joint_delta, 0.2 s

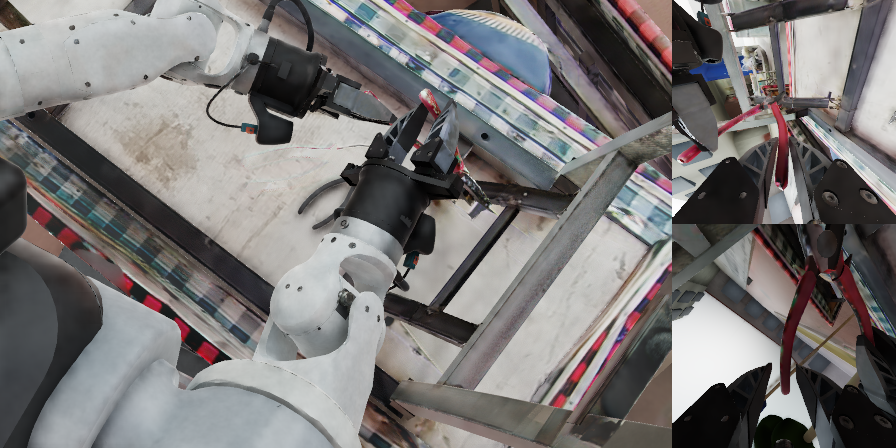R joints -122 -82 80 -111 142 -2 13, 401 -164 865, 100 1 -10, -7 76 -65, 29. L joints 64 -71 -36 -61 94 -36 24, 408 -111 769, 18 -94 -30, 17 33 -93, 13. Camera 51 -234 1721, 22 11 -97, 47 -88 0

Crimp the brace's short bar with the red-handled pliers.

R430508497463492517524501 L500500500500500500500487
